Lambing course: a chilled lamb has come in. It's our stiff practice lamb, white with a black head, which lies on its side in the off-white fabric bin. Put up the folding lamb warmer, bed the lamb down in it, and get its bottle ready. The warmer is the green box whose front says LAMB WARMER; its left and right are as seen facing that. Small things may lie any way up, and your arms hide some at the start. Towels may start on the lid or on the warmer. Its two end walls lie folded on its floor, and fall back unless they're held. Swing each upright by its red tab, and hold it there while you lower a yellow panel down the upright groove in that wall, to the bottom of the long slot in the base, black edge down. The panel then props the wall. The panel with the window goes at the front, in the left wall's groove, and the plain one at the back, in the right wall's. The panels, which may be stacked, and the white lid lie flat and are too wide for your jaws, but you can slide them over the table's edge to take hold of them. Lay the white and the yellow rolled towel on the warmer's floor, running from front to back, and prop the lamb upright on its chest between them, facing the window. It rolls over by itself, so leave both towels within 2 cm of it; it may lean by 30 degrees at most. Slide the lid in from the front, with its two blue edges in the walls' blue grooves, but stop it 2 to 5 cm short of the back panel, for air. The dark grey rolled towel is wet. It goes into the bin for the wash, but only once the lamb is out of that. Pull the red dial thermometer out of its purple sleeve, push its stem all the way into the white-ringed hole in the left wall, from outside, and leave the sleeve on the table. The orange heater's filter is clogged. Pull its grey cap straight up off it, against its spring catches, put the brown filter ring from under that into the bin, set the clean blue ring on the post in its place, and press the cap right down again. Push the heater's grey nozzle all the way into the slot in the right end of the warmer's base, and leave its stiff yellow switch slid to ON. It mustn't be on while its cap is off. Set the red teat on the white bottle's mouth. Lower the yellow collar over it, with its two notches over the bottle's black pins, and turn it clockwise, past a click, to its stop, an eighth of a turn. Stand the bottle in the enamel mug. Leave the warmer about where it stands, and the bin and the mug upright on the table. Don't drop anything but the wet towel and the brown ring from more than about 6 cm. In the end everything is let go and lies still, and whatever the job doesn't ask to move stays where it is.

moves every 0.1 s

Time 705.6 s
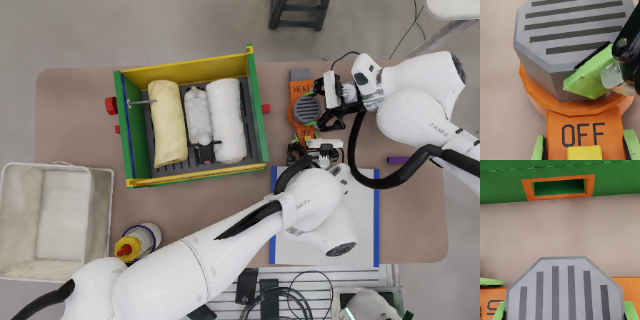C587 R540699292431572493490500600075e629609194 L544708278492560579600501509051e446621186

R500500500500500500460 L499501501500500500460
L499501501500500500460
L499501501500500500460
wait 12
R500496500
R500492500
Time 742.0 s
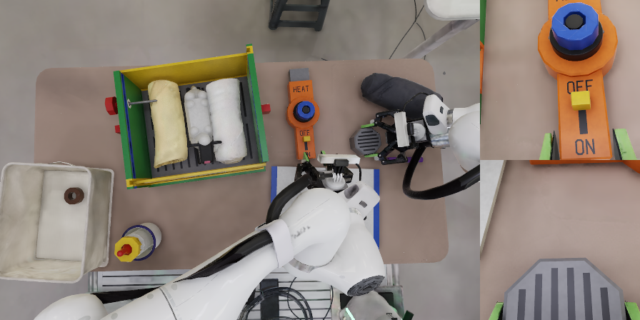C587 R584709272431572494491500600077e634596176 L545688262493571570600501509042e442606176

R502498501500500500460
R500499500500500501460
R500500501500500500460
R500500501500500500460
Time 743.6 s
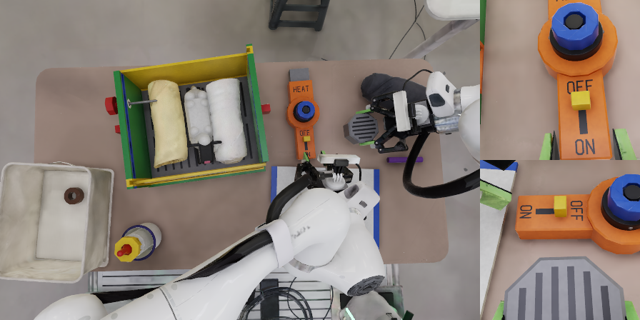C587 R571687278431572493491500600075e625591173 L545688262493571570600501509042e442606176

R471498516
R471499516
R471500516e494507515
R471499516e493507515
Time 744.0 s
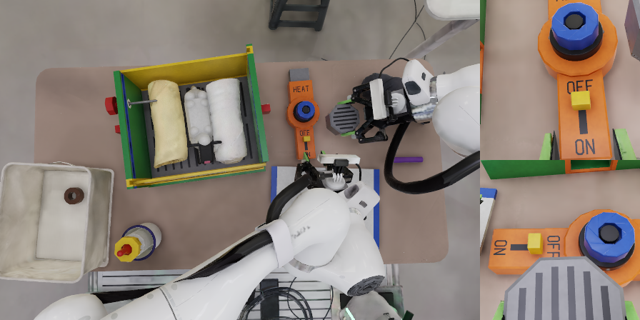C587 R559687284431572493491501600075e624594179 L545688262493571570600501509042e442606176

R470499516
R472500515
R478500513500501500490
R481499512
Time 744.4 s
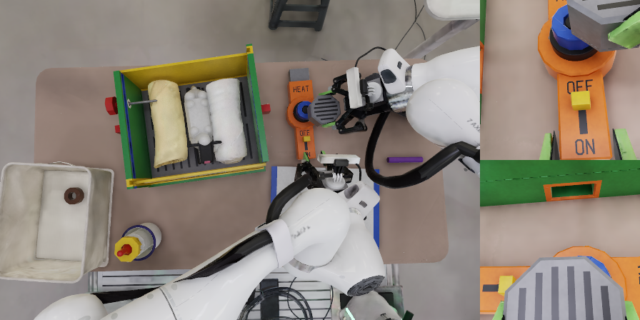C587 R547686290431572493491501600075e622598185 L545688262493571570600501509042e442606176

R484500509
R488500507
R492504506
R494505505
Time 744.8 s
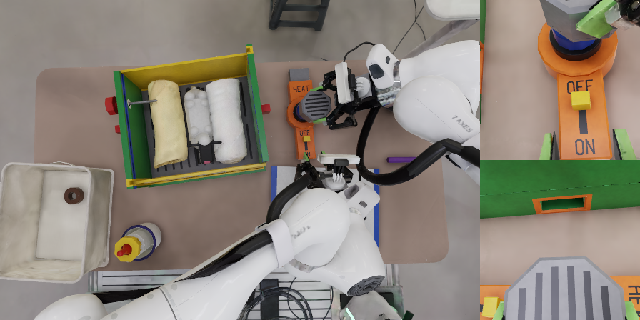C587 R543687292431572493491501600075e621600188 L545688262493571570600501509042e442606176

R495506503
R496505503
R496505503
R496506503
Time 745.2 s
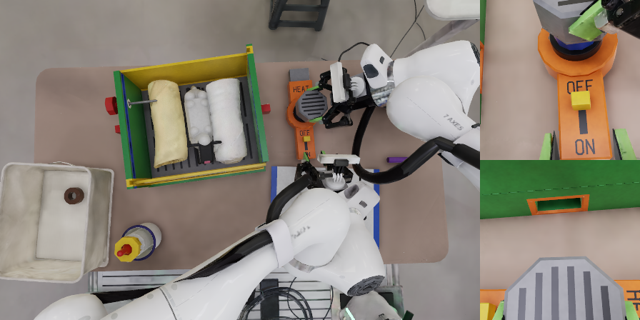C587 R541689293431572493491501600075e621601190 L545688262493571570600501509042e442606176

R496505503
R498502502
hold
hold
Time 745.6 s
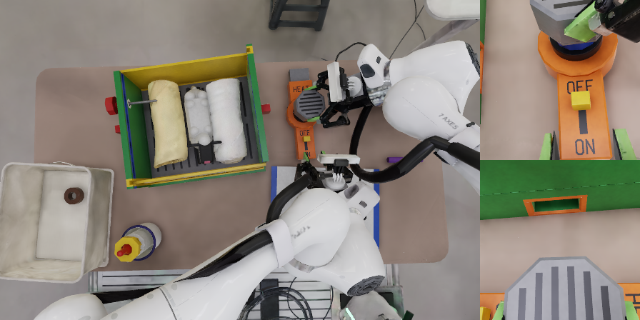C587 R540690293431572494491501600075e621602191 L545688262493571570600501509042e442606176

hold
R498503499500501500490
R497506498
R497511498
R499513499
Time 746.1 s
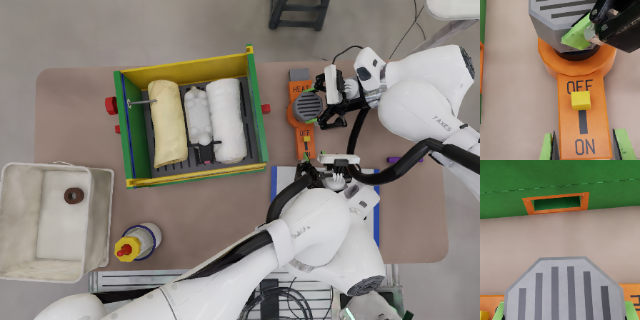C587 R539693293431572494492501600075e621603191 L545688262493571570600501509042e442606176

R500514500
R500512500
R499510501
R499509500
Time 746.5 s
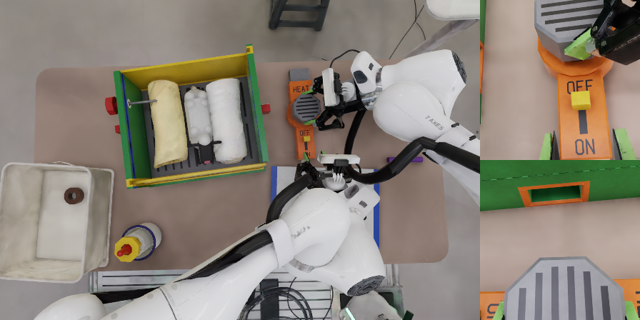C587 R539698293431572494492501600075e621604193 L545688262493571570600501509042e442606176

R500506500
R500506500
R500508500
R500510500
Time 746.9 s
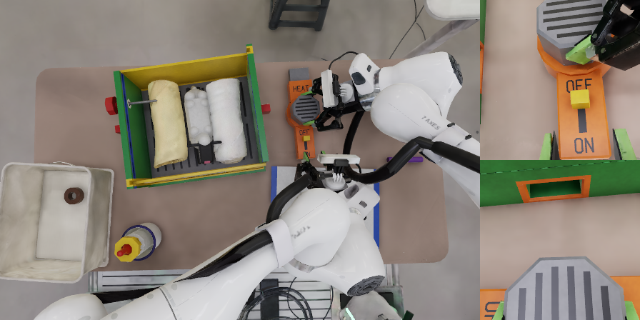C587 R539700293431572494492501600075e621605193 L545688262493571570600501509042e442606176

R500509500
R500507500
R500507500
R500507500
R500507500
R500507500
R500507500
R500507500
R500507500
R500507500
R500507500
R500507500
R500506500
R500507500
R500505500 L499509509
R500504500 L497518519
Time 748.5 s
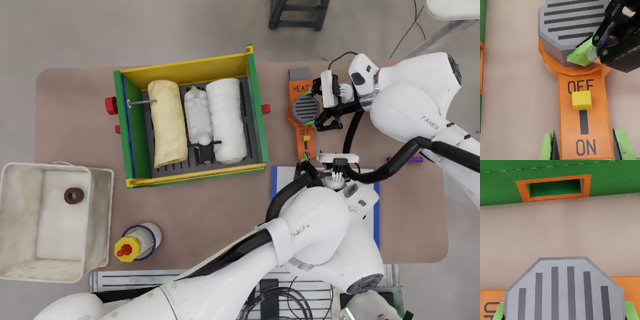C587 R539700293431572494492501600075e621605194 L544690263493571570600501509042e442607177

R500504500 L498525526
R500504500 L499523525
R500504500 L501510513
R500504500 L501508510
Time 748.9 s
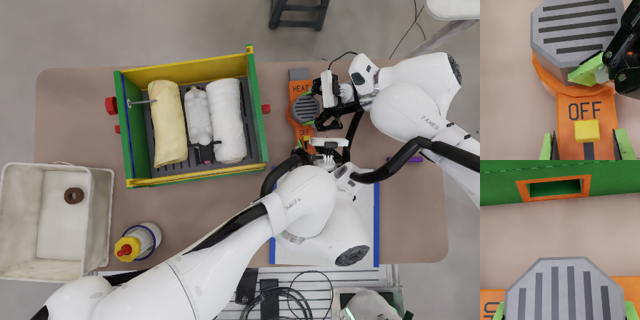C587 R539700293431572494492501600075e621605194 L543698271493571570600501509042e444612181

R500504500 L500510511
R500504500 L500512512
R500504500 L502507507500500499460
R500504500 L502498501501500500460
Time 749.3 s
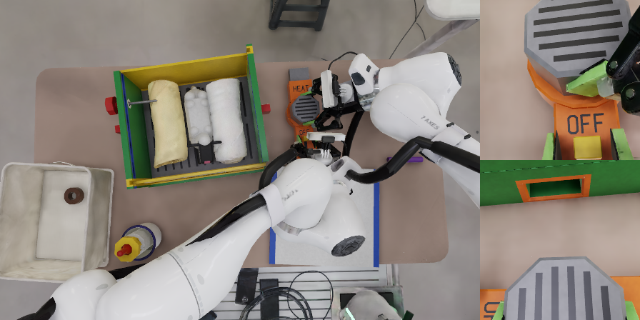C587 R539700293431572494492501600075e621605194 L543701275494571570600501509033e444615183

R500504500 L501497500501500500461
R500504500 L500500499500500500471
R500504500 L499501500500500500480
R500504500 L499501500500499500481
R500504500 L499501500500499500481
R500504500
R500504500
R500504500
R500504500
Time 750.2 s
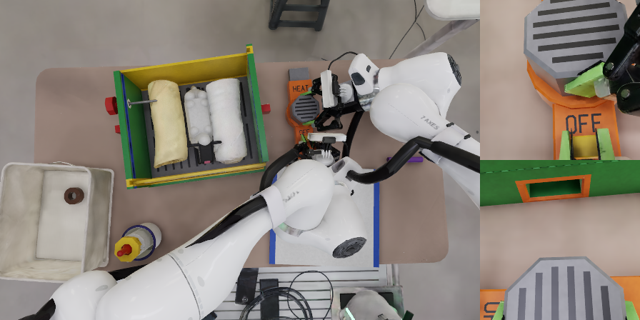C587 R539700293431572494492501600075e621605194 L543701274493571570600500509018e445614183

R501504500 L500501495
R501504500 L501501490
R501504500 L501501491
R501504500 L501501490
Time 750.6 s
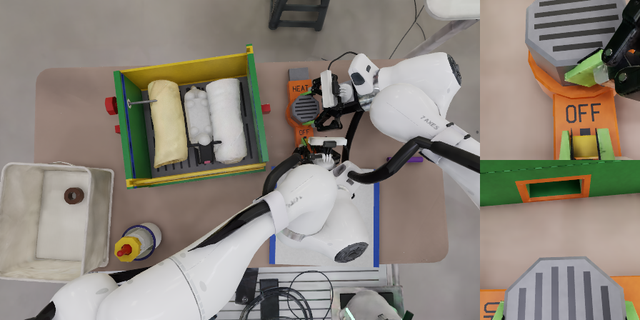C587 R539700293431572494492501600075e621605194 L543701272493571570600501510018e445614182

R501504500 L501501492
R501504500 L501501490
R501504500 L501501489
R501504500 L501501490
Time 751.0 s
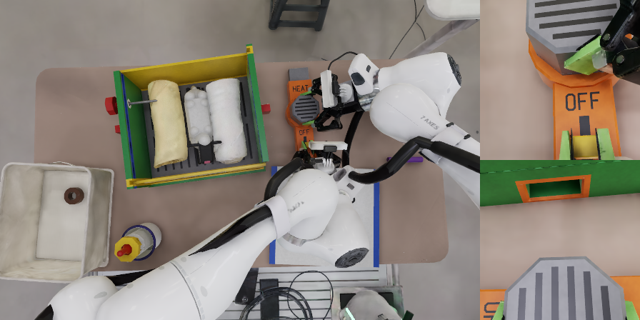C587 R539700293431572494492501600075e621605194 L544701269493571570600501510018e445613181

R501504500 L501501490
R501504500 L501501492
R501503500 L501501495
R501504500 L501501495
R501504500 L501501495
R501504500 L501501495
R501504500 L501501495
R501504500 L501501495
R501504500 L501501495
R501504500 L501501495
R501504500 L501501495
R501504500 L501501495
R501504500 L501501495
R501504500 L501501495
R501504500 L501501495
R501504500 L501501495
R501504500 L501501495
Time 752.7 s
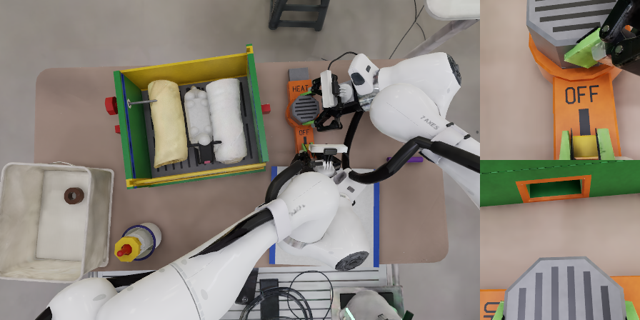C587 R539700293431572494492501600075e621605194 L544701268493571570600501510018e445612180

R501504500500501500514 L501501495500501500531
R501504500500501500512 L501501495500501500531
R501504500501501500512 L501501495500501500531
R500501500501500500506 L501496501500501500522
